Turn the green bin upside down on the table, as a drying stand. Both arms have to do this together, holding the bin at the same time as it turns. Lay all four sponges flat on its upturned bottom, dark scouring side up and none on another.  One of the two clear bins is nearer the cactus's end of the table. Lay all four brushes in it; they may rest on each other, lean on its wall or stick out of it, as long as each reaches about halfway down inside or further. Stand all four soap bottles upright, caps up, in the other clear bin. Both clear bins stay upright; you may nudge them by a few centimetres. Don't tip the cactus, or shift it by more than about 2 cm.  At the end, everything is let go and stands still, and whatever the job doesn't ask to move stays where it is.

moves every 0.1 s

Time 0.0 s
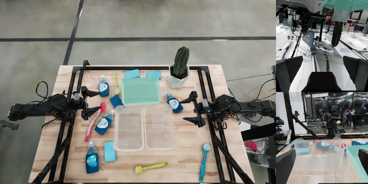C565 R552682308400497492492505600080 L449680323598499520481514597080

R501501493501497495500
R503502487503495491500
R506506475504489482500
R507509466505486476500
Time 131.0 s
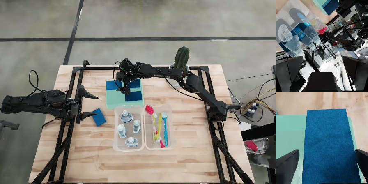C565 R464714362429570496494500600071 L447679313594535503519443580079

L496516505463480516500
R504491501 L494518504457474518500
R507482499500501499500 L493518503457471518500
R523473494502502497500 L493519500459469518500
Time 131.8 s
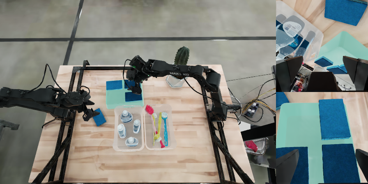C565 R486698355436577505500493600072 L441694316559581508440537571079

R562485477504502495500 L492521498471456518500
R563490476503501495500 L492524497476454518500
R563494476502501496500 L492526498480452519500
R563497475502500497506 L491530497485452520500
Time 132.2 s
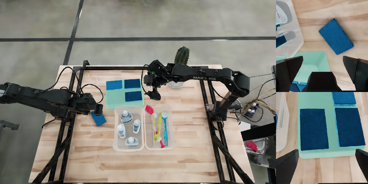C565 R511693345441580509500489599073 L438705315528596508404528506079

R563498475502500497506 L492533498489451521500
R563499474503499498505 L493536498494458520500
R563500474503499499500 L494537498498465519500
R562500474503498500500 L496529499500478512500
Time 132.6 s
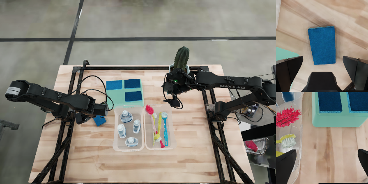C565 R537692335443581511498486599078 L435719314498600509412502453079

R560500474504498501500 L498521499501488506500
R552500478504497503500 L499511500500496503500
R544500481504497503500 L499504500
R530499487503497503500
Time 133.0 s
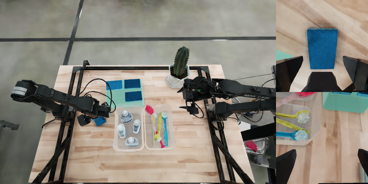C565 R556692326440579513494480598078 L435723314493599509415499447079

R520499491502498502500
R509499496
R503499498
hold
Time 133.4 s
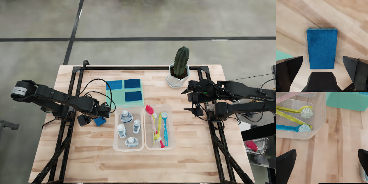C565 R560692325439578513493479597078 L435723314493599509415499447079

hold
hold
hold
L500509501
L500519501
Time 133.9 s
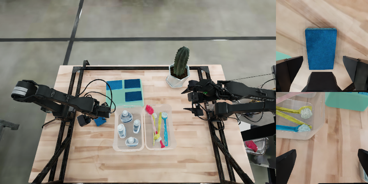C565 R560691325439578513494478597078 L434725314492599509415498447079

L500519500
L501513500
L499507500500500499467
L499504500500500499467
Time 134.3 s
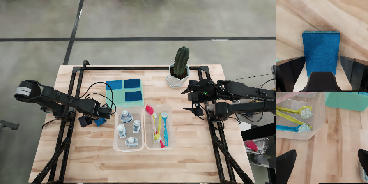C565 R560691325439578513494478597078 L434730314493599509415499447061

L500501500500500500478
L500500500500500500493
L500500500501500500494
L500500500500500500494
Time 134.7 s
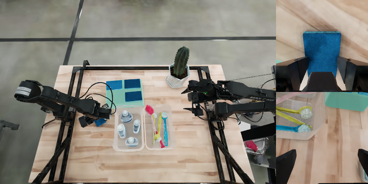C565 R560691325439578513494478597078 L434730314493599509415499448052

L500500500500500500494
L500500500500500500504
hold
hold
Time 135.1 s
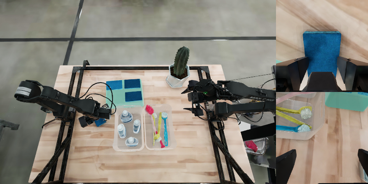C565 R560691325439578513494478597078 L434730314493599509415499448052

hold
L501491501500499499500
L501482501500498498500
L503467508498489489500
L505458514496480480500
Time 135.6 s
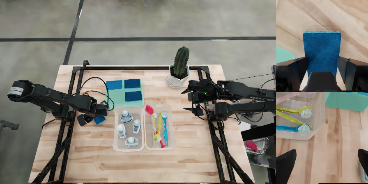C565 R560691325439578513494478597078 L435721316502600508421507440052

L514455523496471480500
L521457528496468485500
L532463534496467494500
L538470535495467502500
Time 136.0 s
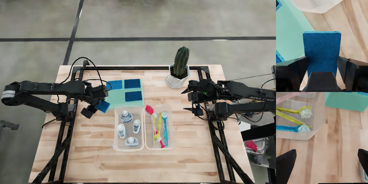C565 R560691325439578513494478597078 L445705327515599508456513411052

L538483532494468509500
L534494528493469512500
L526508521494473513500
L521516517494476513500
